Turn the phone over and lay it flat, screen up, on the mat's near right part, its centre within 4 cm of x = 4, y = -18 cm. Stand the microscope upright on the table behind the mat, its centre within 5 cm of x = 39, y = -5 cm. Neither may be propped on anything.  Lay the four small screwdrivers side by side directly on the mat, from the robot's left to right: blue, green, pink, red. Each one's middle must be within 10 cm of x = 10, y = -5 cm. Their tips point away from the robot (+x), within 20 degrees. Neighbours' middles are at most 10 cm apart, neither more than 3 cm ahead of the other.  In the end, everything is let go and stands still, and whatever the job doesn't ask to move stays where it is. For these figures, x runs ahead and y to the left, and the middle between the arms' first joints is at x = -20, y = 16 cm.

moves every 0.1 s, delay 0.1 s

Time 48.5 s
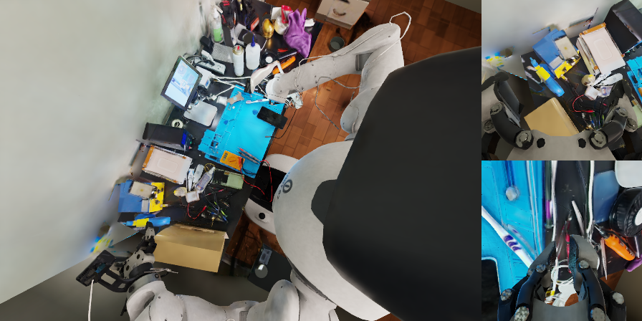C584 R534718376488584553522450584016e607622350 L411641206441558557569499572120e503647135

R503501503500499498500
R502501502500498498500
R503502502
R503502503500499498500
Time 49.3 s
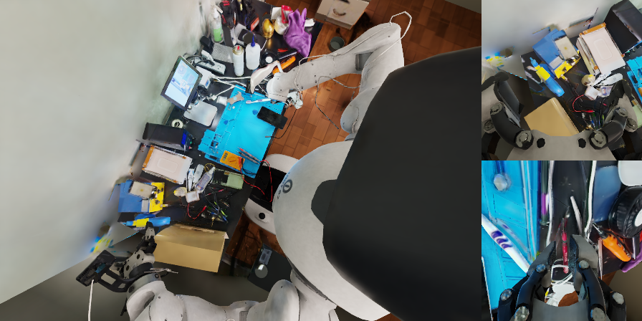C584 R536719377490585552517450585016e607621350 L411641206441558557569499572120e503647135

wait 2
R500501501
R501502502500499500500
R502503502500498500500
R503504502
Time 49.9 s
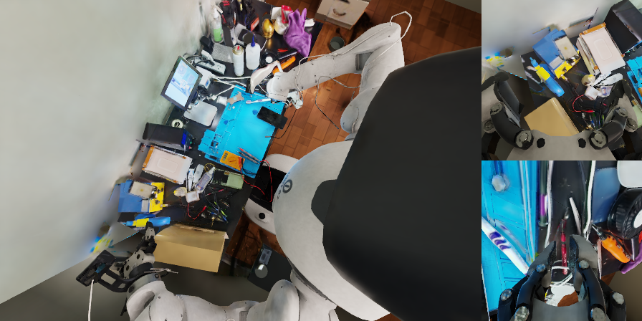C584 R535719378489584553516449585016e607621351 L411641206441558557569499572120e503647135

R503504502500499499500
R502504501
R500504501
R499504501
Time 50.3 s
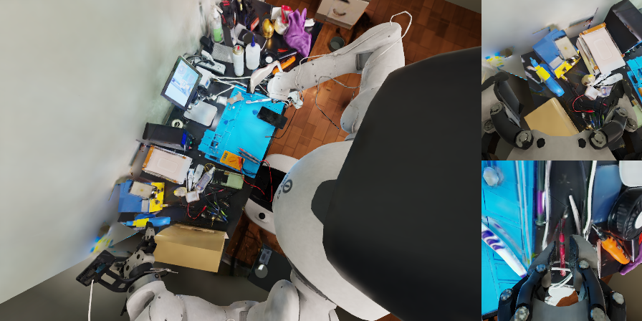C584 R537720379489584553514449585016e608621350 L411641206441558557569499572120e503647135

R499504502500499501500
R499504502
R501504501
R500504501
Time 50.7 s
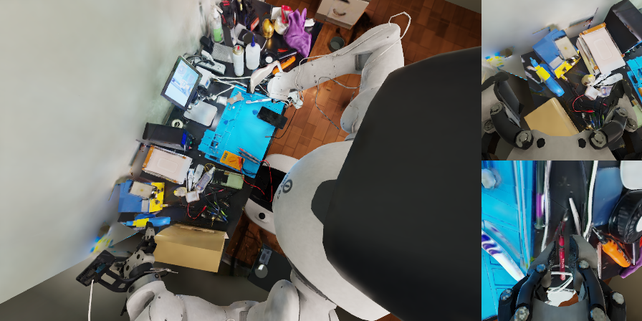C584 R536722380488584553514449585016e607622350 L411641206441558557569499572120e503647135

R499504500
R499503500
R499502500
R499502500
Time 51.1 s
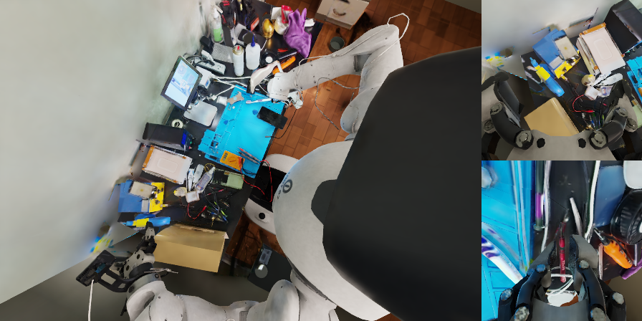C584 R536723380488584552514449585016e607623350 L411641206441558557569499572120e503647135

R499503500
R499503500
R499503500
R499502500
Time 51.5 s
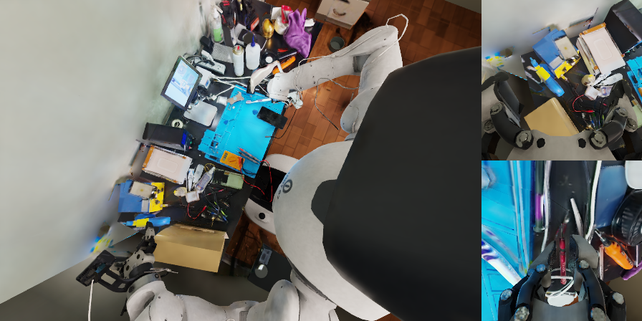C584 R536724381488584553514449585016e607623350 L411641206441558557569499572120e503647135

R499502500
R499503500
R499503499
R500500500
